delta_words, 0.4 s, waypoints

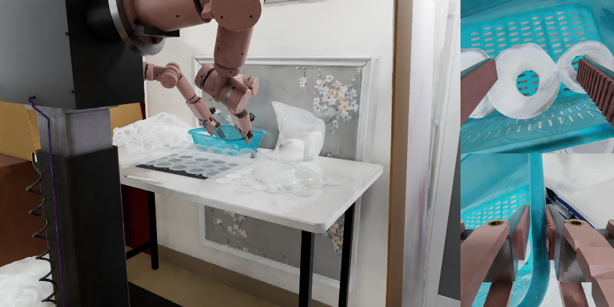R 63 293 1430, 21 69 69, 59 47 -65, 13. L -51 295 1511, 48 81 34, 56 1 -83, 73. Camera 358, 0 24 97, 100 1 0

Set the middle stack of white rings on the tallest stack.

R close 13 L left 6 away 10 tipaway 0 close 1
